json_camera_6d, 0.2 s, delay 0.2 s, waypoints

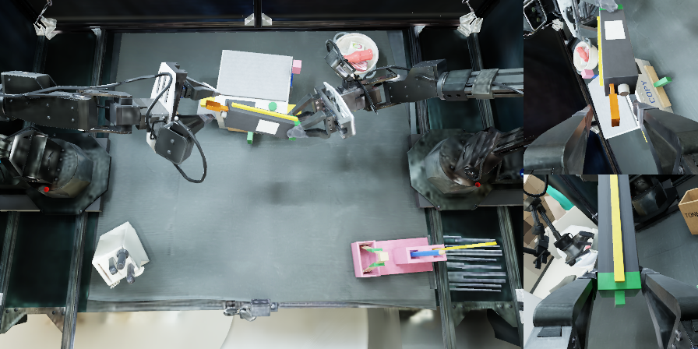R 55 -95 730, -95 32 0, -20 -60 77, 36. L -91 -126 668, 75 -13 65, -33 77 54, 41. Camera 906, 0 -25 -97
{"right": {"position": [0.055, -0.095, 0.730], "rotation": [-0.243, -0.731, -0.637, -0.204, -0.604, 0.771], "gripper": 0.036}, "left": {"position": [-0.091, -0.126, 0.668], "rotation": [0.570, 0.619, -0.540, -0.332, 0.775, 0.538], "gripper": 0.041}}

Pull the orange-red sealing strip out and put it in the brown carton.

{"right": {"position": [0.055, -0.094, 0.730], "rotation": [-0.244, -0.733, -0.635, -0.202, -0.602, 0.772], "gripper": 0.000}, "left": {"position": [-0.091, -0.125, 0.668], "rotation": [0.565, 0.620, -0.545, -0.331, 0.775, 0.538], "gripper": 0.000}}
